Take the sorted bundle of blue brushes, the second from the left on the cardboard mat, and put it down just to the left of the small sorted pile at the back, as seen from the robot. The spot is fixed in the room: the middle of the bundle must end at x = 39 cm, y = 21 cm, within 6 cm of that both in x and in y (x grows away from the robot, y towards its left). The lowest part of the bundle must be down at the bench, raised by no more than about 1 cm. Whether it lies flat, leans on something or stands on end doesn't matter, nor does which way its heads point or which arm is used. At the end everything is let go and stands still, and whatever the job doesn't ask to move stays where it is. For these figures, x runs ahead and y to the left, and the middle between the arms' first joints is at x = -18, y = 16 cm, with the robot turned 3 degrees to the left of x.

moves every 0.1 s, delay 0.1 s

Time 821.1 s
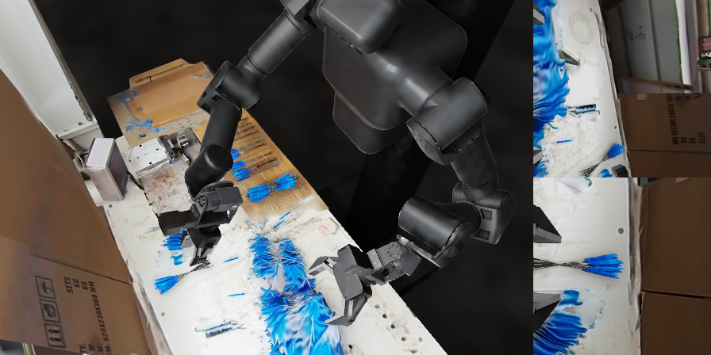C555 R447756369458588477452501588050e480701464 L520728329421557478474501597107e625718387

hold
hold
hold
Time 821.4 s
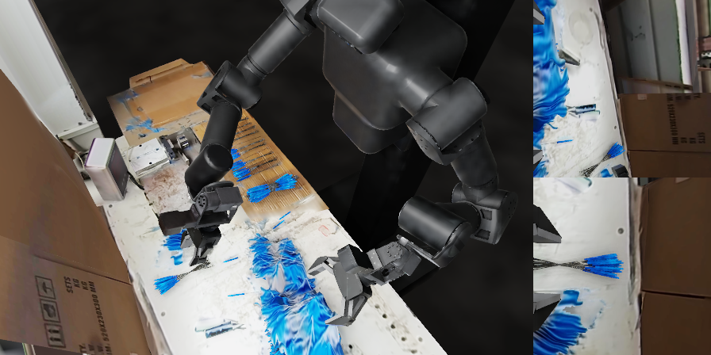C555 R447756369458588477452501588050e480701464 L520728329421557478474501597107e625718387

done
